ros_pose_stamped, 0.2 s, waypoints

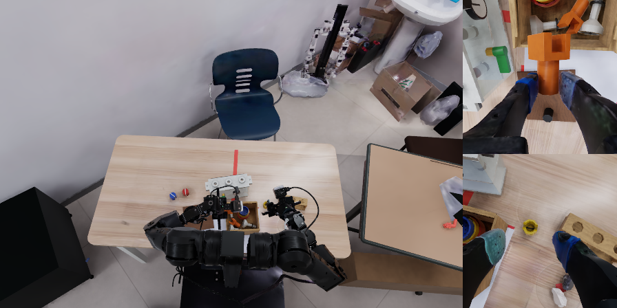R 275 -158 166, 66 26 -71, 36 -93 0, 44. L 225 60 148, 23 -19 -95, -97 -10 -22, 19. Camera -176 15 1324, 50 2 -86, 4 -100 1
right_pose: {position: {x: 0.2754, y: -0.1580, z: 0.1656}, orientation: {x: -0.908, y: -0.167, z: -0.376, w: 0.071}}
right_gripper: {position: 0.0439}
left_pose: {position: {x: 0.2254, y: 0.0602, z: 0.1482}, orientation: {x: -0.726, y: 0.671, z: -0.151, w: 0.011}}
left_gripper: {position: 0.0188}

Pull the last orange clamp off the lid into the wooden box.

right_pose: {position: {x: 0.2597, y: -0.1796, z: 0.1651}, orientation: {x: -0.906, y: -0.179, z: -0.375, w: 0.076}}
right_gripper: {position: 0.0447}
left_pose: {position: {x: 0.2177, y: 0.0396, z: 0.1290}, orientation: {x: -0.730, y: 0.674, z: -0.106, w: -0.024}}
left_gripper: {position: 0.0031}
